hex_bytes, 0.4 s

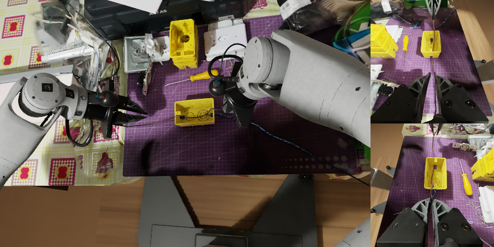R -92 784 258, -47 88 -2, -4 0 100, 2. L -303 794 261, 65 76 2, 4 0 -100, 14. Camera 860, -23 94 27, 97 23 0

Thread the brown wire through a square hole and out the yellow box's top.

8C7663834771850906FFF800800800800800800D3F
